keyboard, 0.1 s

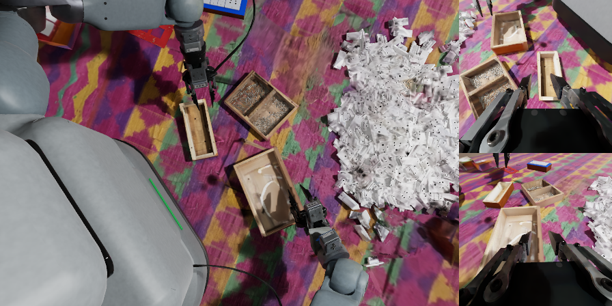R 195 1140 -19, -29 63 72, 93 0 38, 37. L -69 1113 225, 14 69 -71, -98 -1 -20, 38. Camera 1233, 0 100 8, 100 0 0

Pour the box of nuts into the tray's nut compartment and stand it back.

R> d3 r8 s4 z2 L> x1
